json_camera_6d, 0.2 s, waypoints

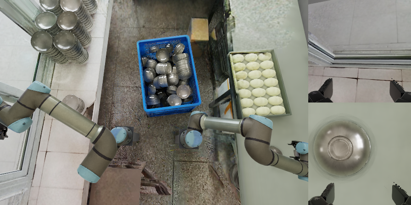R 1030 364 1259, 0 18 98, -5 -98 18, 87. L -779 140 892, -43 47 77, -3 -86 50, 87. Camera 1314, -3 -22 -97
{"right": {"position": [1.030, 0.364, 1.259], "rotation": [-0.999, 0.047, -0.008, -0.047, -0.983, 0.176], "gripper": 0.087}, "left": {"position": [-0.779, 0.140, 0.892], "rotation": [-0.902, -0.191, -0.388, -0.033, -0.864, 0.502], "gripper": 0.087}}

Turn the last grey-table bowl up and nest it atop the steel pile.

{"right": {"position": [1.041, 0.413, 1.254], "rotation": [-0.999, -0.021, 0.036, 0.028, -0.973, 0.227], "gripper": 0.087}, "left": {"position": [-0.779, 0.140, 0.892], "rotation": [-0.902, -0.192, -0.388, -0.032, -0.864, 0.502], "gripper": 0.087}}
